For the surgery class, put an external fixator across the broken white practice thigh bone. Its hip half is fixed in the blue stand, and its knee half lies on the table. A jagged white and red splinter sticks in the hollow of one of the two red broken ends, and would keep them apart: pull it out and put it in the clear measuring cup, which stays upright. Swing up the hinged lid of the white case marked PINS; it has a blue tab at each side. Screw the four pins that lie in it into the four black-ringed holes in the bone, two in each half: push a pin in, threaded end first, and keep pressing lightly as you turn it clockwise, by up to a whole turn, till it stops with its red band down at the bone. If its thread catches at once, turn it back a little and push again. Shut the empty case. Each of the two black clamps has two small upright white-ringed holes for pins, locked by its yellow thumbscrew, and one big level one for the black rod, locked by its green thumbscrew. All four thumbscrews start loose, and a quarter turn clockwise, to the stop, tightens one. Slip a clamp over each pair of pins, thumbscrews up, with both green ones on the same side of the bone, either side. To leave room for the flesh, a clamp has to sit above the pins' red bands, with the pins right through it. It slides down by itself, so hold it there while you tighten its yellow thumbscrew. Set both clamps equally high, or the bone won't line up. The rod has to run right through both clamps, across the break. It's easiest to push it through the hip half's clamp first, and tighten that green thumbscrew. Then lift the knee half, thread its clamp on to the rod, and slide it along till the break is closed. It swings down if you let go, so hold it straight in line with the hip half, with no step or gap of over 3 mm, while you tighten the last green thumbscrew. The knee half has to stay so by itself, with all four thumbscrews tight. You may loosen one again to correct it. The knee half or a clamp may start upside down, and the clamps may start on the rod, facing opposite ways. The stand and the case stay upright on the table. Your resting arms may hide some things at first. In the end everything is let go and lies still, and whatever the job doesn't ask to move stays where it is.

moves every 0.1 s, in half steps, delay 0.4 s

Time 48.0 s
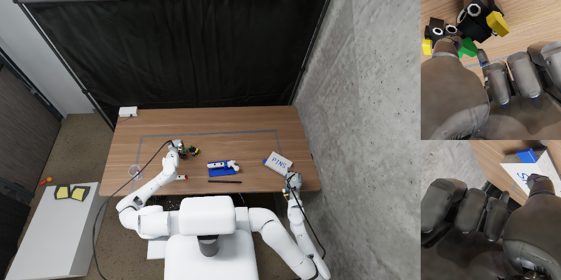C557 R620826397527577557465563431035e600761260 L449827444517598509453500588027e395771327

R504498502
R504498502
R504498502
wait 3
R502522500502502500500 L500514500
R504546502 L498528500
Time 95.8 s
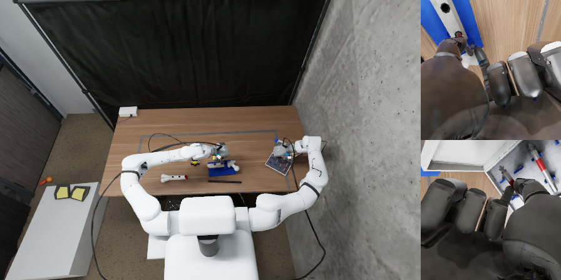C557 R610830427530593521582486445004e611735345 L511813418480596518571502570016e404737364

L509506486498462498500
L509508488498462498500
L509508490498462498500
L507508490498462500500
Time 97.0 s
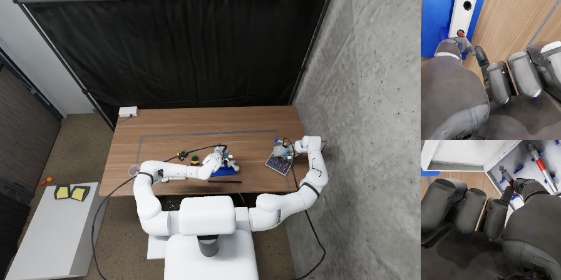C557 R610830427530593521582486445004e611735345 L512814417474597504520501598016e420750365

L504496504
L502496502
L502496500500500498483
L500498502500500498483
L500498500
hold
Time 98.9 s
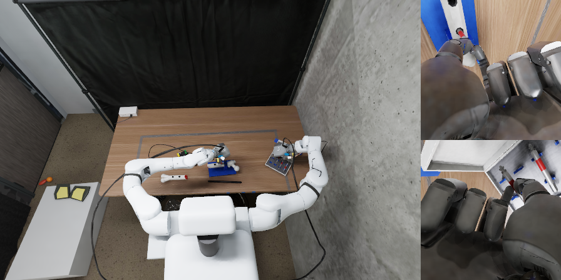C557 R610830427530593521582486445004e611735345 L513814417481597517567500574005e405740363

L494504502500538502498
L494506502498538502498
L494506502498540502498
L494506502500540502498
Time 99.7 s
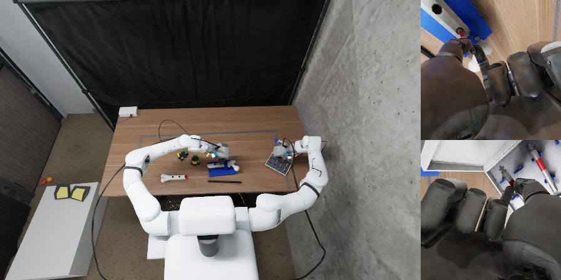C557 R610830427530593521582486445004e611735345 L513814416494597525597500526005e411730369

L496504504500538502498
L496502504500538502498
L496502504500522502516
L496502504500504504516
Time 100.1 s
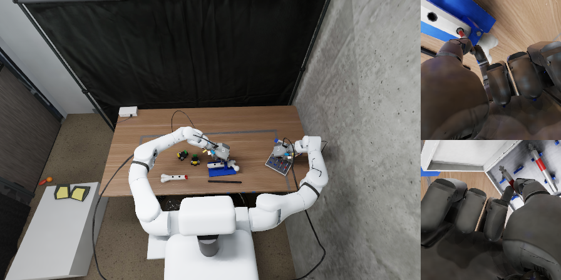C557 R610830427530593521582486445004e611735345 L513814416501597526600500497005e421726373

L494502504500498502511
hold
hold
hold
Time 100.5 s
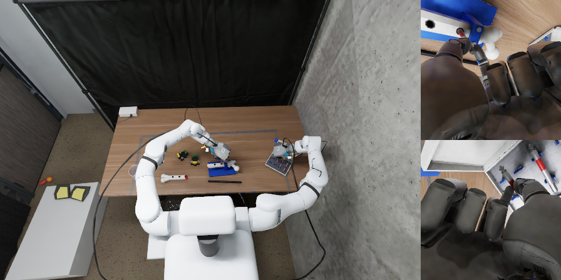C557 R610830427530593521582486445004e611735345 L513815416504597526598501481014e431724376

hold
L500500500500484500500
L500500500500468500500
L500498496500462498500
L502496492500462498500
L502496492500462498500
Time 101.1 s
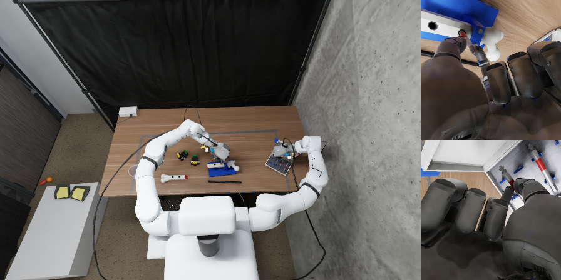C557 R610830427530593521582486445004e611735345 L513815417502597526599501486016e427724375

L502496492498464498500e446536471
L503496490498462498500e452538471
L507496490500462498500
L507496488500462498500
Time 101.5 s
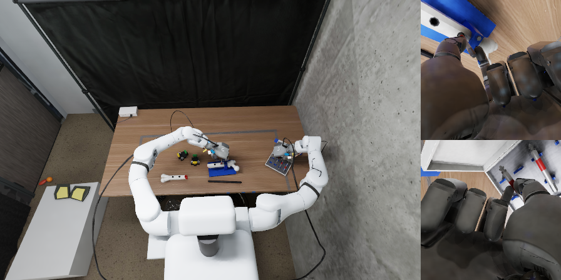C557 R610830427530593521582486445004e611735345 L512814418495597526599501514016e415729371

L507498488498462498500
L507500488498462498500
L507500490500462498500
L507500488500462498500
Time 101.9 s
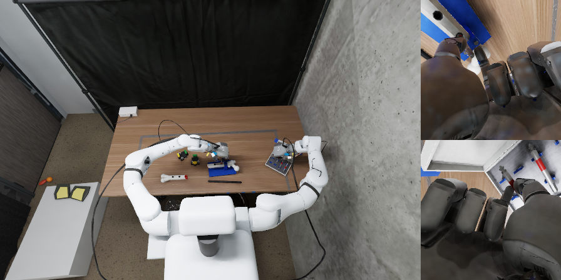C557 R610830427530593521582486445004e611735345 L512813418487597523589501545016e406735365

L507500488498462498500
L509500488498462498500
L509500490498462498500
L511500487498464498500
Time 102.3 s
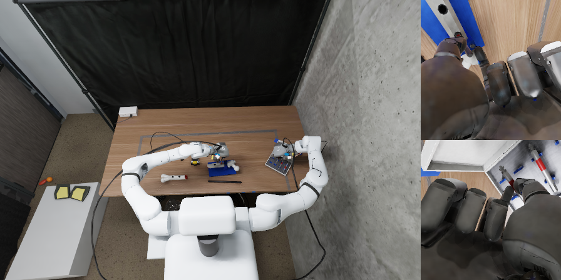C557 R610830427530593521582486445004e611735345 L512813418482596520576501566016e404740362

L511502489498462498500
L511506489498462498500e544544498
L511510487498464500500
L511510487498462498500
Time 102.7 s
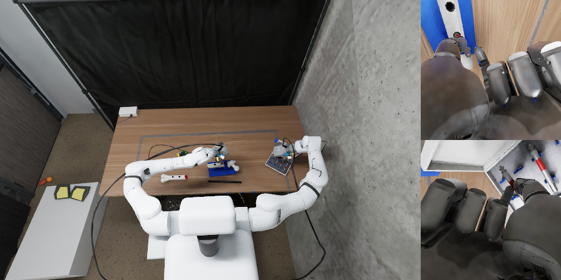C557 R610830427530593521582486445004e611735345 L511813418478596514554501584016e407747361

L509508490498462498500
L507510488498478500500
L506506492498494500500
L502502496
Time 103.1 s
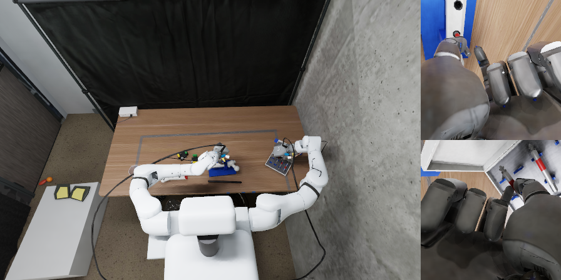C557 R610830427530593521582486445004e611735345 L512813418475597508529500596016e414753361

hold
hold
hold
L502498500500516500500
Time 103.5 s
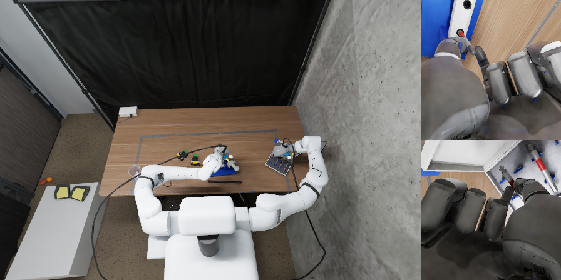C557 R610830427530593521582486445004e611735345 L513815417475597504519501598016e419755362

L500494500500530500500
L494488504500534500500
L496482506502536500500
L498484506502536500500
L496488506502536500500
L496492508502536500500
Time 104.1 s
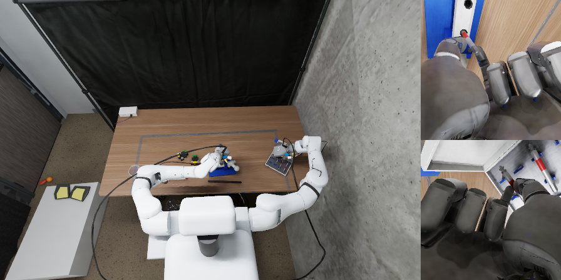C557 R610830427530593521582486445004e611735345 L513815416476597507535502593016e414753361

L491494510502536500500
L491496510502534500500
L491500512502534500500
L493504510500536500500
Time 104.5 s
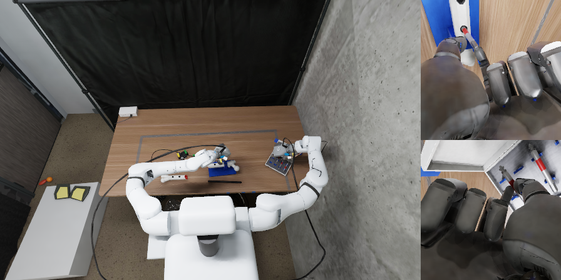C557 R610830427530593521582486445004e611735345 L514813415479597514559501581016e407747361

L491508510500536502500
L491504510502520502500
L494500506
hold
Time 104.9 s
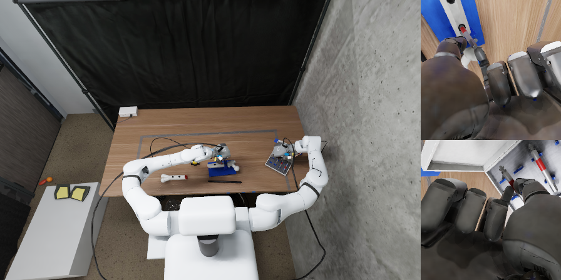C557 R610830427530593521582486445004e611735345 L514813415485597519578500562016e404742362

hold
hold
hold
L500500500500500500483
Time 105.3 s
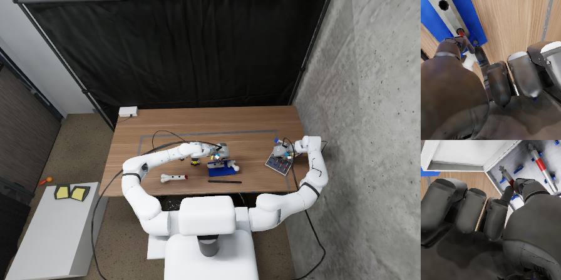C557 R610830427530593521582486445004e611735345 L513814417485597521583501555016e404739363

L500500500500500500483
hold
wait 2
L500500500500484500499
L500500500500470500499
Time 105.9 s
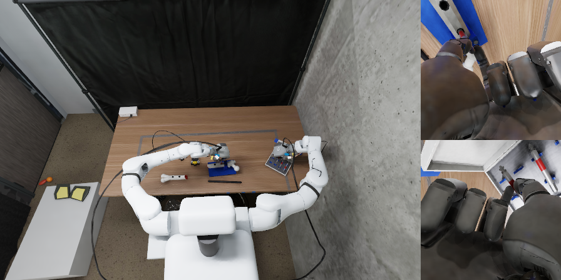C557 R610830427530593521582486445004e611735345 L513814417486597521583500555005e404740362

L502502498500464500499
L502502498500462500499
L502500496498462500499
L502500496498464498499
L502502496500464498499
L502502496500464500499
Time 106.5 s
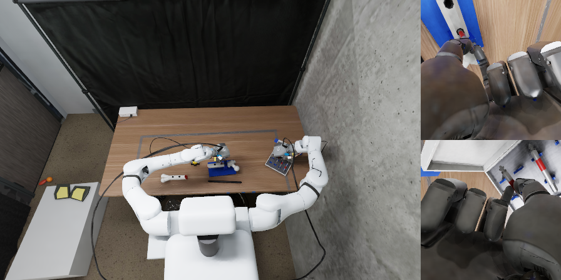C557 R610830427530593521582486445004e611735345 L513814417480597517568501573005e404744361

L504502496498464500499
L504504496498462500499
L504504496498462498499
L504504496498464498499
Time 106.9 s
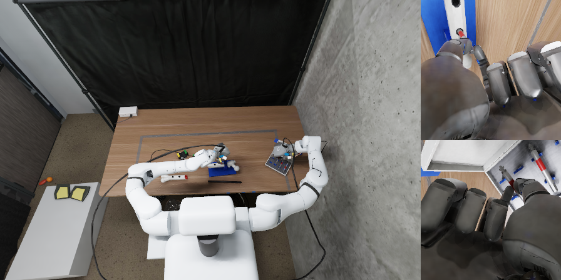C557 R610830427530593521582486445004e611735345 L513813417477597512547500588005e409750361

L504506496500480500499
L504506496500494500499
L502504496
L502502498
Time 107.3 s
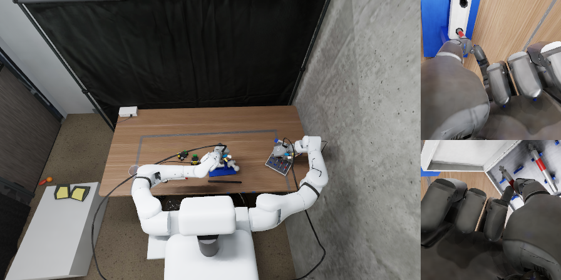C557 R610830427530593521582486445004e611735345 L513813417475597505522501598005e417754362

hold
hold
L502502498
hold
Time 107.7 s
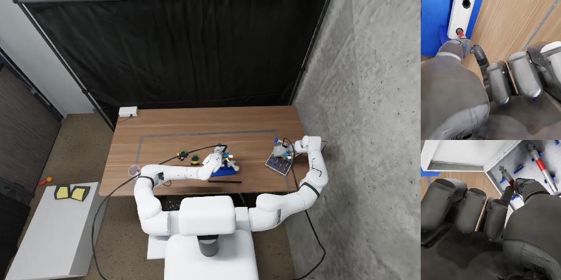C557 R610830427530593521582486445004e611735345 L513813417475597505519500598004e420755362

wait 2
L502502500
L500502500
L498502498
L498504496e497484510
L498504494e499480512
L498504494
L500504494
L502504494
L502506496
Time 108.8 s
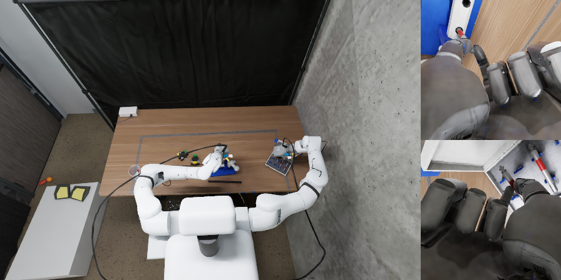C557 R610830427530593521582486445004e611735345 L513813417476597505519500598004e420754363

L502506496
L502506498e503484510
L500506496e501482510
L498506496
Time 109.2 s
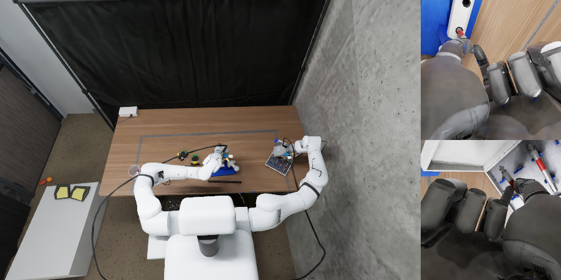C557 R610830427530593521582486445004e611735345 L513813417475597505519500598004e420752364

L498508494
L498508496
L498508496
L498508494
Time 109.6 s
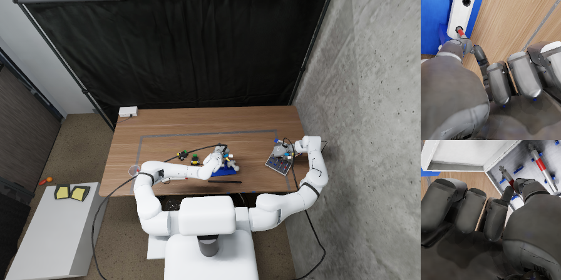C557 R610830427530593521582486445004e611735345 L513814417476597505519500598004e420750365

L498508494
L498508496
L498508496
L498508494
L498508494
L498508496
L496508494498516502499
L496508494498532502499
L494508494500538502499
L494508494500538502499
L492508494498536502499
L492508494498536502499
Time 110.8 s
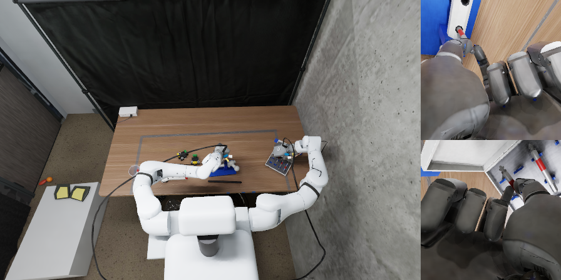C557 R610830427530593521582486445004e611735345 L514814417476597507529500596004e417749364

L492508494498538504499
L492508496498538504499
L490508495498536504499
L490508495500536504499
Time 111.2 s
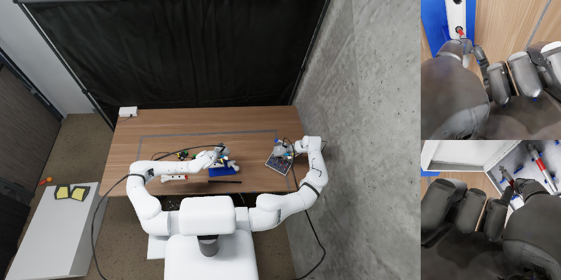C557 R610830427530593521582486445004e611735345 L514814417479597515556499583004e407744363

L490508495500538504499
L490510497498538504499
L490510497498536504499
L490510497500536504499
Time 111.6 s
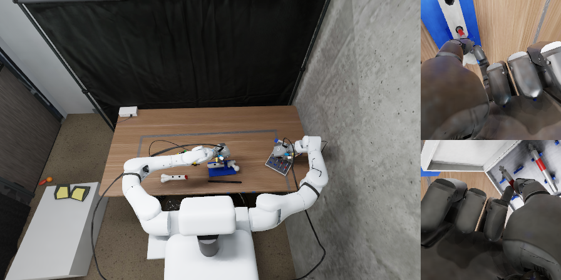C557 R610830427530593521582486445004e611735345 L514814417483597519573499568004e404739363

L490510497500538504499
L490510499500538504499
L490510499500536504499
L492510500500536504499
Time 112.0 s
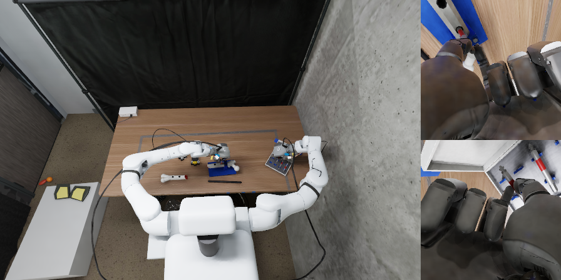C557 R610830427530593521582486445004e611735345 L514814416488597523588499547004e405733366

L492510500500538504499
L490510499500538504499
L490510499500536504499
L492510500500536504499
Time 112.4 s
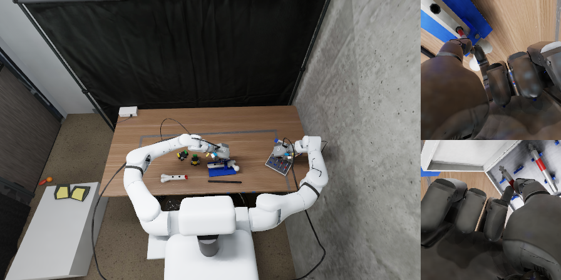C557 R610830427530593521582486445004e611735345 L514814416495596526597499522004e412729370

L492510502500536504499
L492510502500536504499
L492510500500520504517
L492508500500506504517
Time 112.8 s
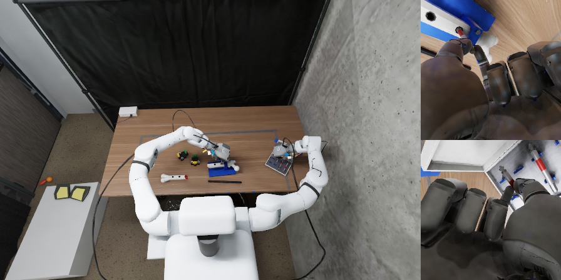C557 R610830427530593521582486445004e611735345 L514814416502596527600499495004e422726374

L492508500500500504511
L494502504
L496500506
L496500506
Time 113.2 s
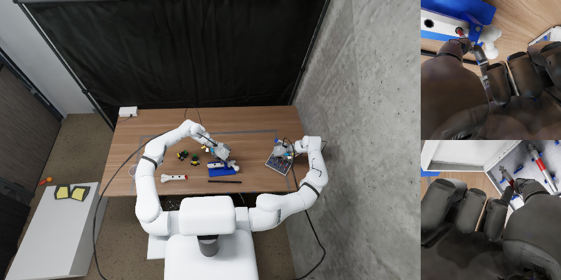C557 R610830427530593521582486445004e611735345 L513815415505597525598500480015e430723376

L496500506
L498498502502484500500
L500498500502468500500
L500498496500462498500
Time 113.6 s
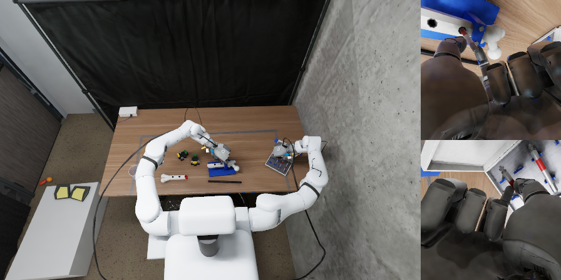C557 R610830427530593521582486445004e611735345 L513815416504597525598501480016e429724376

L502498494498462498500e433538474
L502496494500462498500e437538472
L504494494500462498500
L502494494500462498500
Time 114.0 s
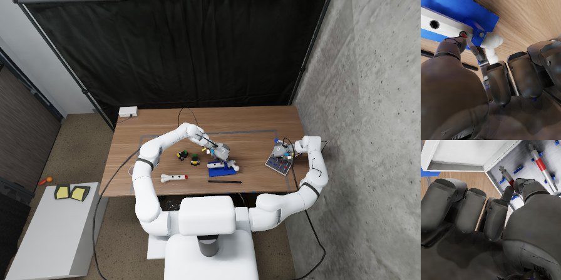C557 R610830427530593521582486445004e611735345 L512815417499596527600502499016e422726373

L502496492500462498500
L502498492500460498500
L505500490498462498500
L505500490498462498500
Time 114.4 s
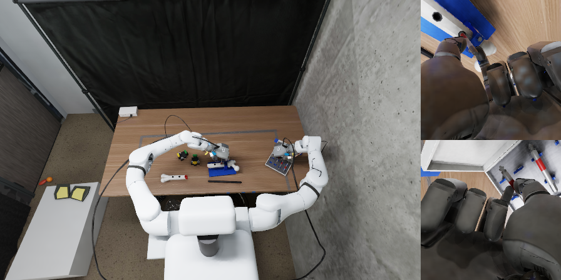C557 R610830427530593521582486445004e611735345 L512814417491596525596502527016e410732368

L505500490498462500500
L505500490498462500500
L507500490500462498500
L506500492500460498500e509546484
